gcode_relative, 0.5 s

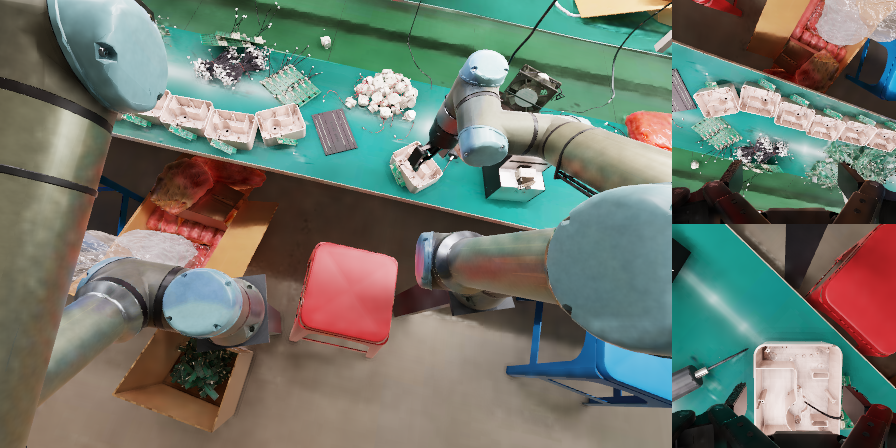R 319 -231 77, 0 0 -100, -39 92 0, 88. L 373 369 424, 46 2 -89, -1 100 1, 87. Camera -87 121 790, 34 -11 -94, -13 -99 7

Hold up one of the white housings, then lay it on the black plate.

T1 G91 G1 X1.4 Y4.3 Z-7.1 A0.0 B-0.2 C0.1 S20.3
